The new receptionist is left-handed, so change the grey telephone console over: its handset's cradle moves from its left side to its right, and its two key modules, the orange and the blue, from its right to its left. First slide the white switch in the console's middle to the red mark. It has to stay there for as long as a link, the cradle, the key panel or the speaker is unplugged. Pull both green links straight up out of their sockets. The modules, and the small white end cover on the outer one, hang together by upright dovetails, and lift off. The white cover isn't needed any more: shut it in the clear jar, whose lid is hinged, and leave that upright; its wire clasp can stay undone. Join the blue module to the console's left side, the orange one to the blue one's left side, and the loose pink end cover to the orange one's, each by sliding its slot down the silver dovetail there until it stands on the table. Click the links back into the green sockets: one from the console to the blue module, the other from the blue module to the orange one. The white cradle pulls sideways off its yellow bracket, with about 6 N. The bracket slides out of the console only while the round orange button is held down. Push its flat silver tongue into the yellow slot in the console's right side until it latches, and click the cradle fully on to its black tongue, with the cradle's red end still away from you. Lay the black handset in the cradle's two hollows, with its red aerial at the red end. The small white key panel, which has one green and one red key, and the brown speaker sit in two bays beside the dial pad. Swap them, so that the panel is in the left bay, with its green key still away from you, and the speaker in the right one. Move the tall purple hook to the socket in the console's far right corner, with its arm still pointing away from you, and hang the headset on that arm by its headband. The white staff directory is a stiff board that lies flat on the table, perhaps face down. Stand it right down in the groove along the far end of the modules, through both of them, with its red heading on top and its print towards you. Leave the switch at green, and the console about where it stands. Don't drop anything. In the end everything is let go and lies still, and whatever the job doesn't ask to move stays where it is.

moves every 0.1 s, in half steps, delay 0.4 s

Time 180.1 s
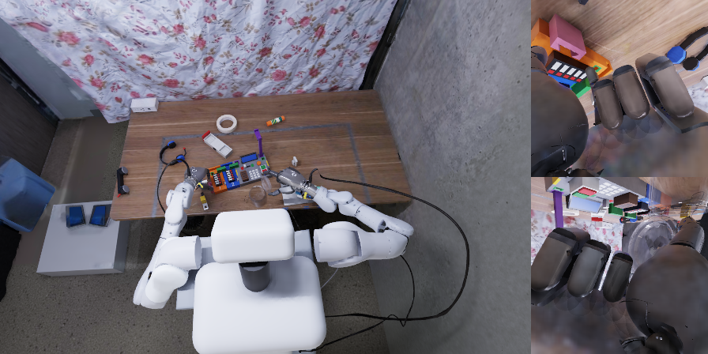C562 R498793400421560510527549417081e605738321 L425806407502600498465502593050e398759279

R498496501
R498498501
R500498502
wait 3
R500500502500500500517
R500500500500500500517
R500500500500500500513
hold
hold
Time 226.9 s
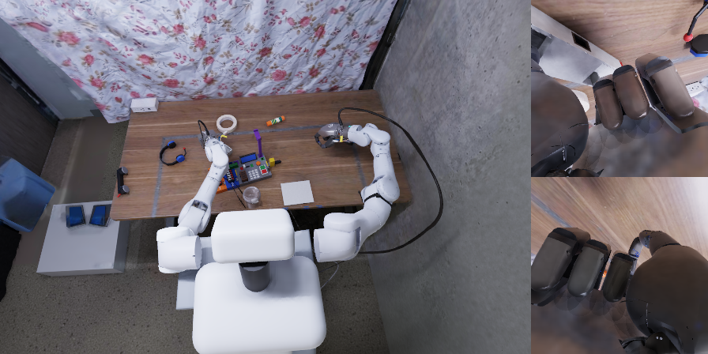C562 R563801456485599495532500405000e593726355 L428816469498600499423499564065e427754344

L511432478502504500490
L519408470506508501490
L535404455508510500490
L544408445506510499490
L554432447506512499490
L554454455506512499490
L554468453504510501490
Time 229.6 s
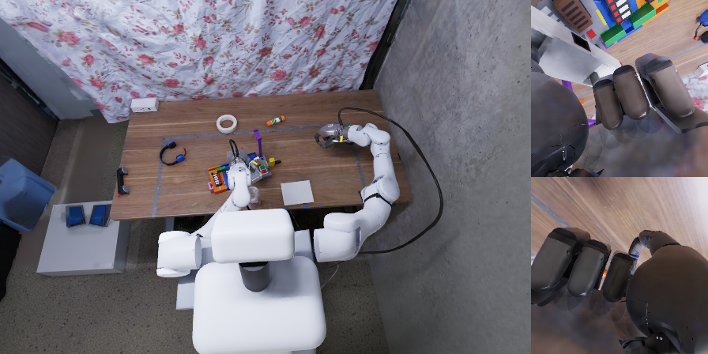C562 R563801456485599495532500405000e593726355 L473790421498600498444501583065e427767316

L551488510504508499490
L551484512506508499490e545496494
L562488515504510499490e557494493
L578494508502510499490
L547492509502506499490
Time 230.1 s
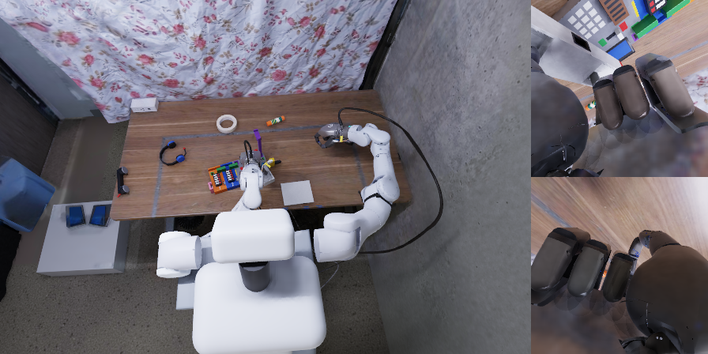C562 R563801456485599495532500405000e593726355 L488791419498600497451502587065e438768314

L549492520504508499490
L558496532504508499490
L570498533504510499490
L545492525504508499490
L537498535504504501490
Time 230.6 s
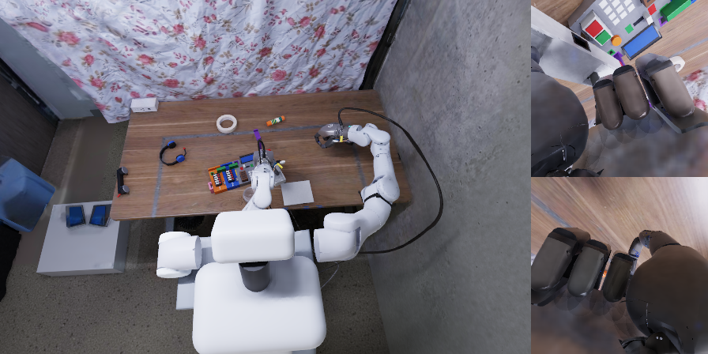C562 R563801456485599495532500405000e593726355 L502792420498600498458501591065e447766314

L541508551506504499490
L550512559504504499490
L527502543e507480547
L522504546504502499490e498478551
L525512561508506502490
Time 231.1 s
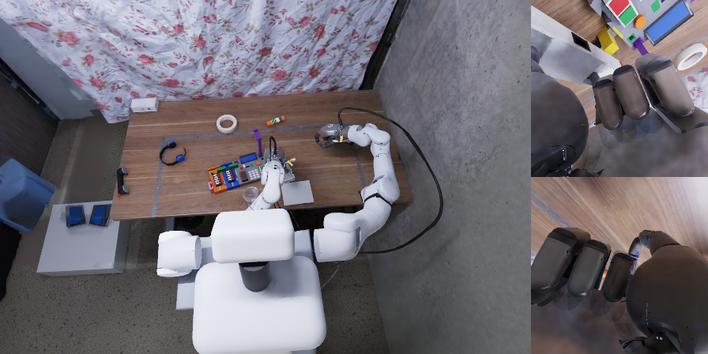C562 R563801456485599495532500405000e593726355 L514796426498600498464501593065e453763320

L526518564506506501490
L513520557
L497522549
L491520539e494482535
L498504526e488486532
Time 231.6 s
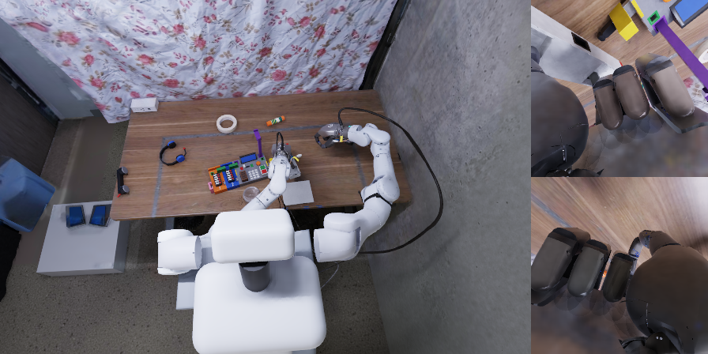C562 R563801456485599495532500405000e593726355 L522804436498600498467502594065e457758330

L493494529507500504490
L500496527506500501490
L499502522
L499496520
L500494518e488494518
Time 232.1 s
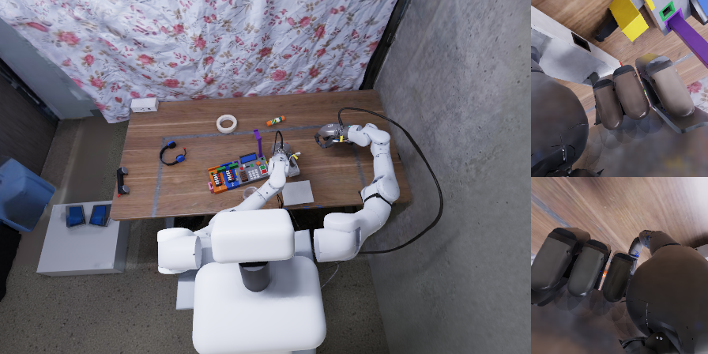C562 R563801456485599495532500405000e593726355 L521812443498600497467502594065e457754336

L502492519e485494519
L497492522508502502490
L497496520506502501490
L499494514
L500492508
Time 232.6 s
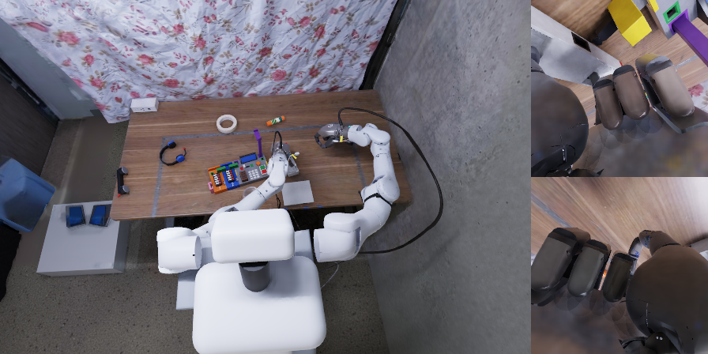C562 R563801456485599495532500405000e593726355 L520816445499600497466503594065e457753338

L503492507
L503492507
L503492507
L503492507
L501492506
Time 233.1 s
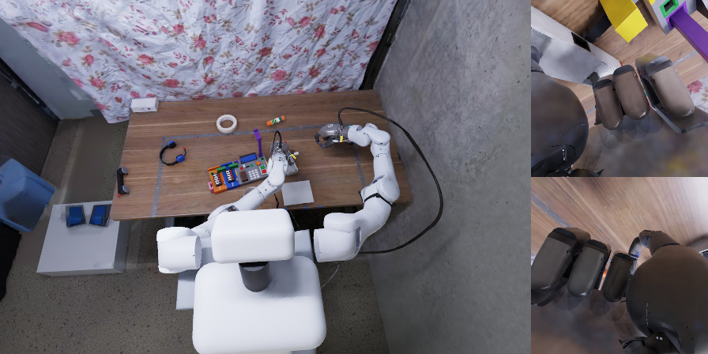C562 R563801456485599495532500405000e593726355 L520816447498600499467500594065e456752340

L501492504
L503494505
L501494502
L501494502
L501496502
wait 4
L496502499500504500490
L492506498500508502490
L487508495
L485506492
L494502492
